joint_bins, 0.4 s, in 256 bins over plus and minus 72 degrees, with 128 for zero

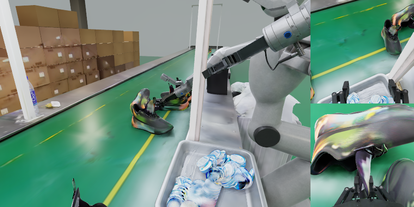R joints 69 35 -103 -93 97 1 -55, 576 -105 63, 82 3 -57, 11 -99 12, 16. L joints 70 47 -106 -122 -57 58 -64, 255 425 377, 76 -31 -57, -37 -93 0, 70. Camera 249 939 463, 30 -89 -34, -95 -32 0

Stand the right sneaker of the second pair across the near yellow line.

152 139 128 128 136 172 162 0 128 128 128 128 128 128 128 255
